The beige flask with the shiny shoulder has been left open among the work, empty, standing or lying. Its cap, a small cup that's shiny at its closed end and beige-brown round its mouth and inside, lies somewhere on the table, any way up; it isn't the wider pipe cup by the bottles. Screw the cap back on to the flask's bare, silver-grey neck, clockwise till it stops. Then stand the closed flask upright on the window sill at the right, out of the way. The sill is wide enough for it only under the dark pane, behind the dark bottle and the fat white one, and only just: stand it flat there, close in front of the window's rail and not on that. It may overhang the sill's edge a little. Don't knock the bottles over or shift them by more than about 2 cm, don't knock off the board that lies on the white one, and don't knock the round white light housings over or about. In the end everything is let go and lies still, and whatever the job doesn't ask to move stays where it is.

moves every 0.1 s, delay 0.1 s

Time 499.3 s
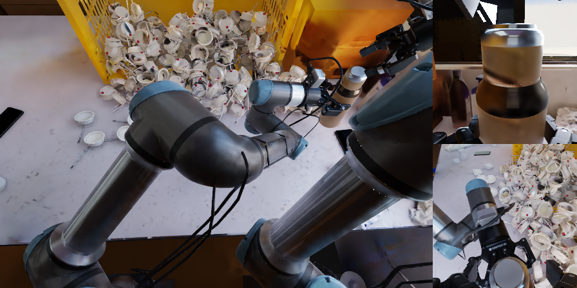C560 R603605377434575508521508597088 L610635376598518511511501401077

L467440506493517481490
L464437506492518480490
L465440506493518481490
L467444505493517482490
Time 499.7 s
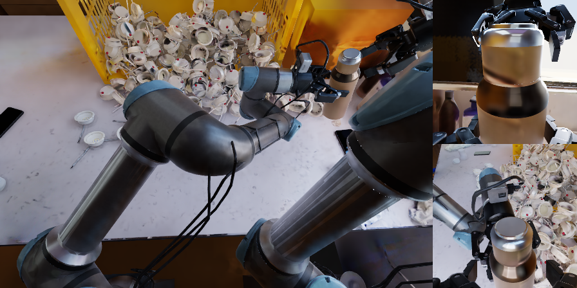C560 R603605377434575508521508597088 L603621378600503498498494400077

L473456504495514486490
L479466503496511489490
L486479502497507493490
L492488501498504496490
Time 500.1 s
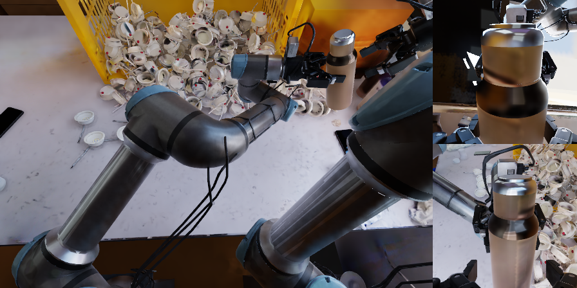C560 R603605377434575508521508597088 L596609379598489486484490402077

L496494500499502498490
L498498500
hold
hold
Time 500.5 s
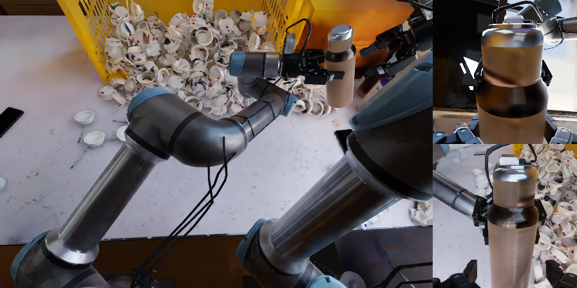C560 R603605377434575508521508597088 L595607379598486483482490402077

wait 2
R497504501
R495508501
R492513501
R490516502
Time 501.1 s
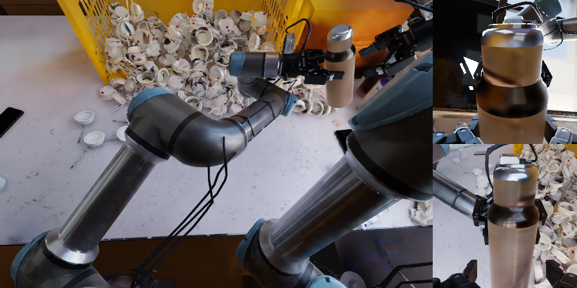C560 R603606377434575508521508597088 L595607379598486483482490402077

R489518502
R489517502
R489517502
R492513502
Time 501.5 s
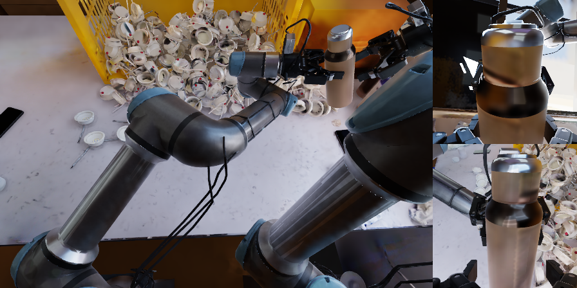C560 R600610377434575508521508597088 L595607379598486483482490402077

R492512501
R493511501
R493510501
R493510501
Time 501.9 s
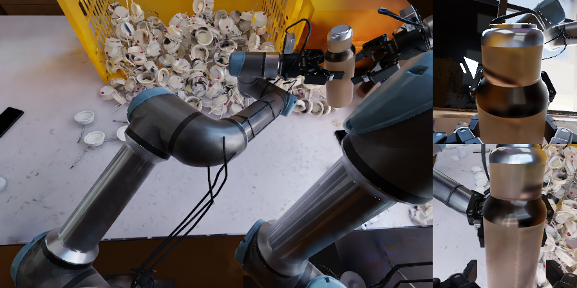C560 R598613377434575508521508597088 L595607379598486483482490402077

R494509501
R494509501
R495508501
R495507501
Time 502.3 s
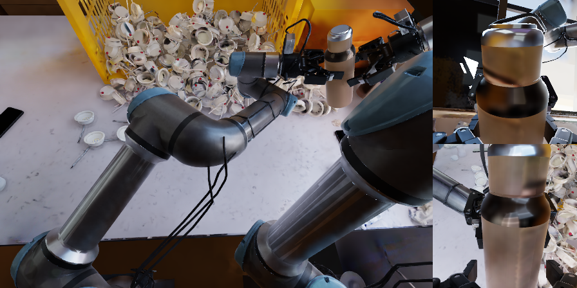C560 R597615378434575508521508597088 L595607379598486483482490402077

R496507501
R496506501
R497505501
R497505501
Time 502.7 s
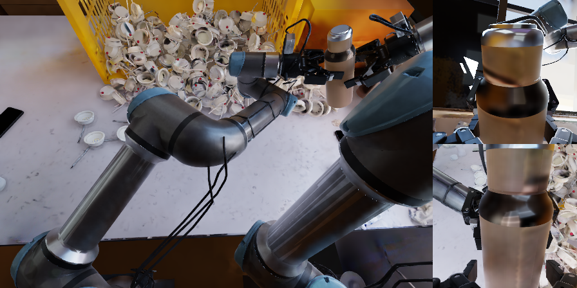C560 R596617378434575508521508597088 L595607379598486483482490402077

R498504501
R498504501
R498503501
R498503501
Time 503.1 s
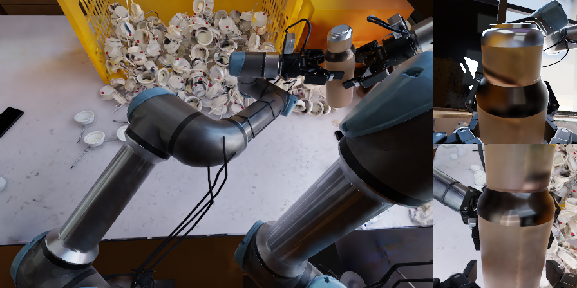C560 R595618378434575508521508597088 L595607379598486483482490402077

R497503501
R497504500
R497504500
R498504500
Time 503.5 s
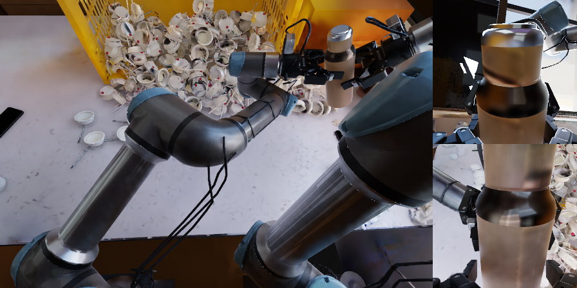C560 R595619378434575508521508597088 L595607379598486483482490402077

R498504501
R498504501
R498503501
R498502500500500501460
